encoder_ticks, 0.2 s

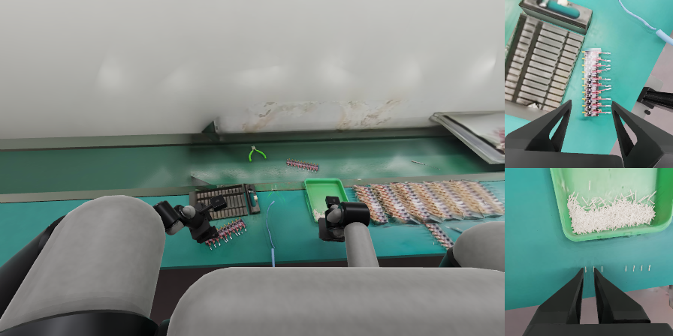R joints 26 3 2 -125 -6 83 -3, 396 -215 35, 26 -5 -96, -10 -99 2, 16. L joints 11 59 -18 -123 0 38 -41, 405 190 65, 20 -41 -89, -88 -47 1, 66. Torso joints 708. Base. Camera 63 59 712, 70 -1 -72, 0 -100 1
2344,2088,2069,631,1975,2994,2019,16,2168,2718,1838,646,2052,2477,1578,66,708,0,0,2048

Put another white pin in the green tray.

2352,2091,2068,641,1975,2973,2018,18,2168,2718,1838,646,2052,2477,1578,68,708,0,0,2048
